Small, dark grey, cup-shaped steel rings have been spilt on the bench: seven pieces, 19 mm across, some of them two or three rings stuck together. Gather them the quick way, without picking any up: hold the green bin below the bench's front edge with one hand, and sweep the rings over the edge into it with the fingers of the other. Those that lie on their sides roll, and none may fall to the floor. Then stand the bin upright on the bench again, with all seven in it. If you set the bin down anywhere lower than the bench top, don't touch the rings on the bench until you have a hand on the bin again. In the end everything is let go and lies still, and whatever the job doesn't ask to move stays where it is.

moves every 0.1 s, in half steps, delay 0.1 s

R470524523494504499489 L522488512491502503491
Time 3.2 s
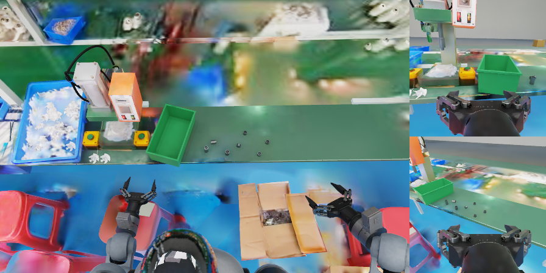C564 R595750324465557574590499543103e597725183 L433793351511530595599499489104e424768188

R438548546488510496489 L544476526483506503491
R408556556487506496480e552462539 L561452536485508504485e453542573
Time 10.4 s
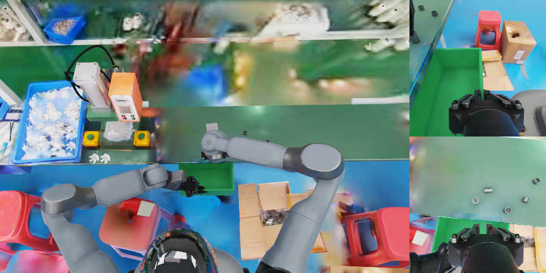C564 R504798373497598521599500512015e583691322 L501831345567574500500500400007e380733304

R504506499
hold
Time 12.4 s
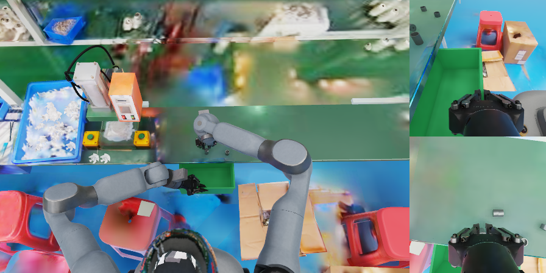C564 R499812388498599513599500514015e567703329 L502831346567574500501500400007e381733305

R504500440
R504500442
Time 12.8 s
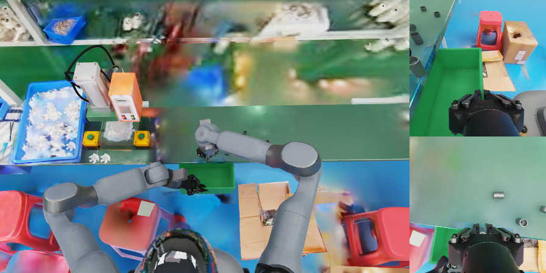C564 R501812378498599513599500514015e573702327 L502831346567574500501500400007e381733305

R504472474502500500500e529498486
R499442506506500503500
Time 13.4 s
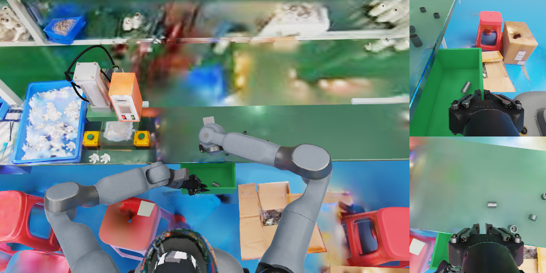C564 R503804387496597526599500515015e579700324 L504830346567574500501500400007e382734305

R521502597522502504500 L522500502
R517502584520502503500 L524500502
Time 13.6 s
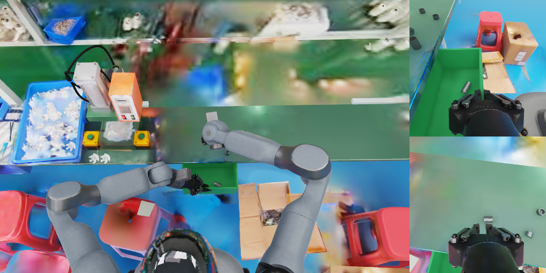C564 R505804398495594534599500515015e579702324 L506830346567575500501500400007e383734306

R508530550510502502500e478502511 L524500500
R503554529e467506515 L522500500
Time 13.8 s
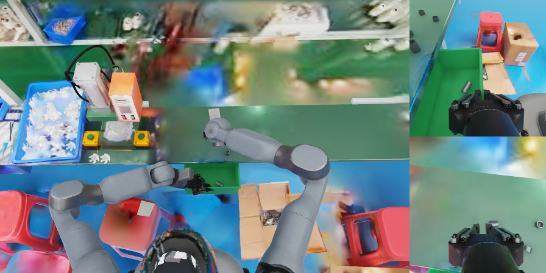C564 R506805405494591540599500514015e578702325 L508830346567575500501500400007e385735307

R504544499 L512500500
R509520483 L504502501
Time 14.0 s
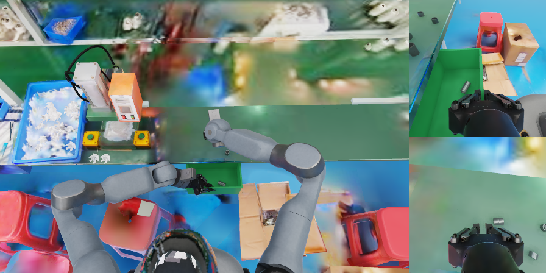C564 R506810407494591540599500514015e575703326 L510829346567574500500500400007e386735308

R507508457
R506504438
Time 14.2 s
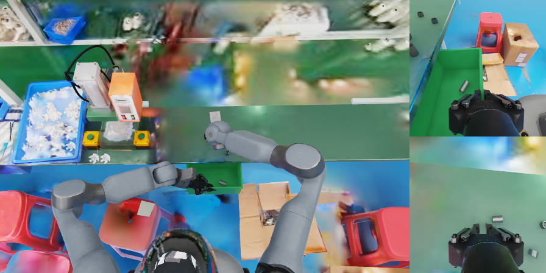C564 R507812405495591540599500513015e576703325 L510829346567574500500500400007e386735308

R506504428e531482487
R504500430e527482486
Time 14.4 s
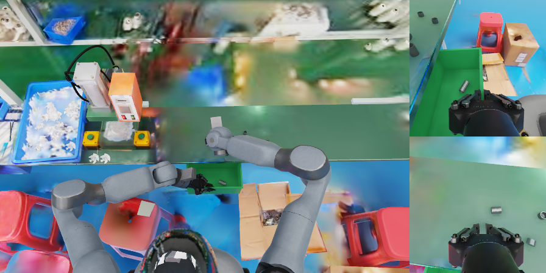C564 R508812398495591540599500513015e580703324 L510829346567574500501500400007e386735308

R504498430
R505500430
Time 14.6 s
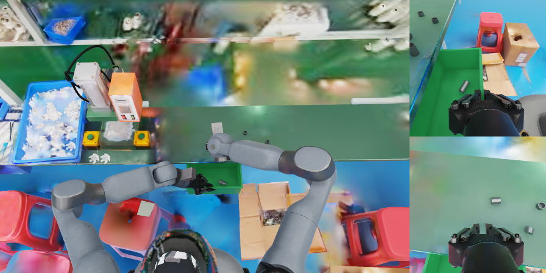C564 R509812392495591540599500513015e582701322 L510830346567575500501500400007e386735308

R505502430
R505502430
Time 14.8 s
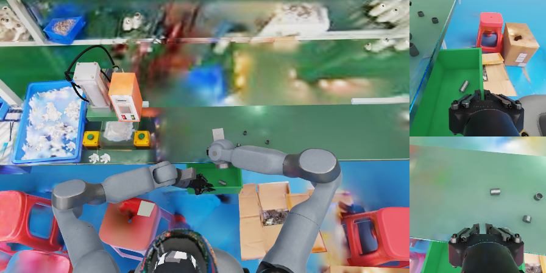C564 R510812385495591540599500513015e585700321 L510830346567575500501500400007e386735308

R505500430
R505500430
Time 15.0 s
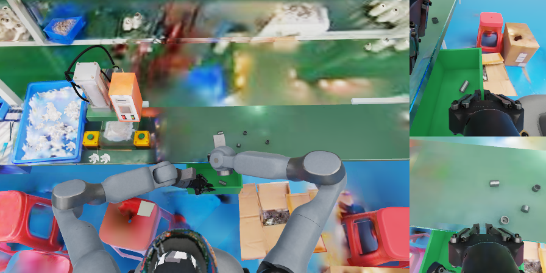C564 R511812379495591540599500513015e588700319 L510830346567575500501500400007e386735308

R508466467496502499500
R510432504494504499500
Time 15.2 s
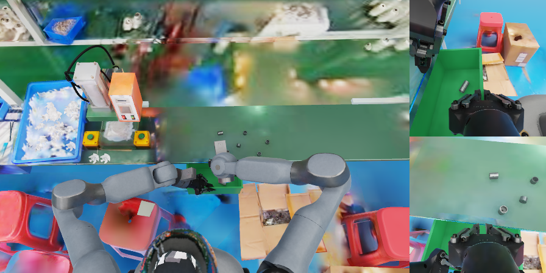C564 R512812372495592539599500513015e591699317 L510830346567575500501500400007e386735308

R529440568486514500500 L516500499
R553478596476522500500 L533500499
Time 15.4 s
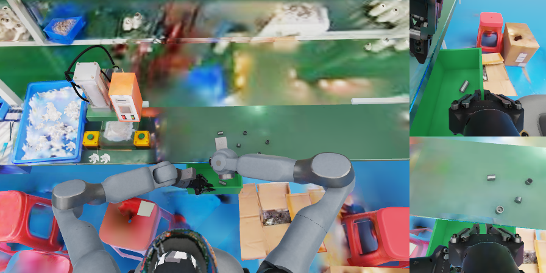C564 R513805374496593535599500511015e591696317 L511830346567575501501500400007e387736308

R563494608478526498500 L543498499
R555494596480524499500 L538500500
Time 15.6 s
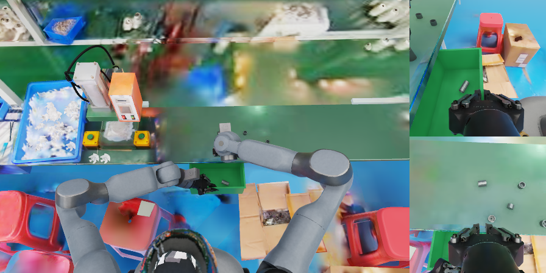C564 R519805382499597526600500504015e589695318 L515830346567574500500500400007e389737310

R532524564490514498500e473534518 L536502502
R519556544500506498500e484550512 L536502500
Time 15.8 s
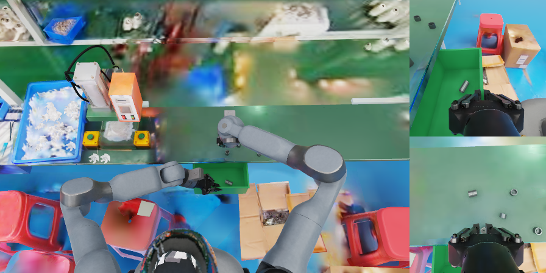C564 R523804391500598521600500497015e585696321 L519830346567574500500500400007e392738311

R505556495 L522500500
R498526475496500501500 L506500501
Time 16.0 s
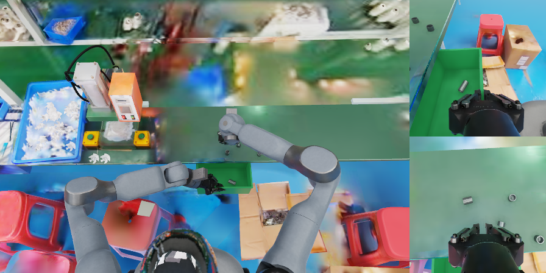C564 R524810393501598520600499496015e584700321 L522830346567574500500500400007e394739312

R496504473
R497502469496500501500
